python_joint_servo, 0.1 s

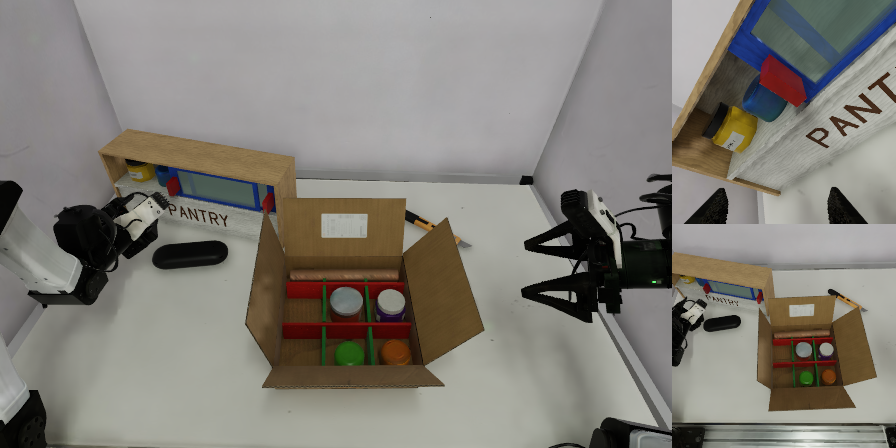R joints -11 56 58 -72 -64 -69, 190 -279 274, 30 85 -42, -94 33 0, 85. L joints 1 109 34 64 6 53, 465 390 112, 98 -9 -18, -20 -60 -77, 62. Camera -183 -18 678, 74 0 -67, 2 -100 2
right.servo_j([-0.186, 0.977, 1.004, -1.256, -1.111, -1.200])
right.gripper.move(0.085)
left.servo_j([0.017, 1.907, 0.598, 1.117, 0.109, 0.925])
left.gripper.move(0.062)

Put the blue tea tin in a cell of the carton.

right.gripper.move(0.086)
left.servo_j([0.087, 1.911, 0.669, 1.008, 0.267, 0.690])
left.gripper.move(0.063)
